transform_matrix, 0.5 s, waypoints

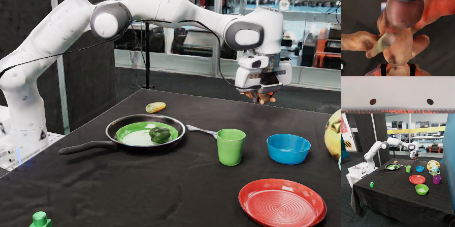R 707 303 92, 0 0 -100, 67 74 0, 38. Camera 913 -956 528, -36 86 -37, 92 39 0
matrix: -0.739 0.674 -0.004 0.707 0.674 0.739 -0.001 0.303 0.002 -0.003 -1.000 0.092; gripper: 0.038

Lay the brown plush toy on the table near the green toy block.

matrix: -0.741 0.671 -0.003 0.702 0.671 0.741 0.005 0.273 0.006 0.002 -1.000 0.122; gripper: 0.000
